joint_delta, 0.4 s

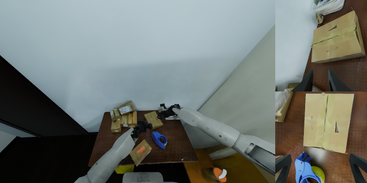R joints -35 -50 60 91 -81 -53 -9, 569 -182 206, 20 38 -90, 43 -86 -27, 89. L joints 3 25 -41 -97 -30 17 17, 516 -23 179, 66 -54 -52, -72 -27 -64, 22. Torso joints -100. Base. Camera 156 61 932, 74 0 -67, 0 -100 0

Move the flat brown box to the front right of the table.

L500500500500500500500501 B520502498
